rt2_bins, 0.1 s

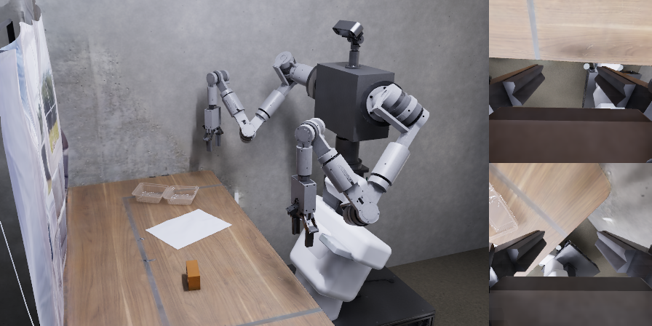R 398 -487 178, -1 0 -100, -71 -70 1, 74. L 392 482 175, -1 2 -100, 1 -100 -2, 74. Camera 1020 1681 923, -32 -88 -34, -94 34 0

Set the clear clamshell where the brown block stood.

0 131 133 126 126 125 119 132 135 125 127 128 126 133 0
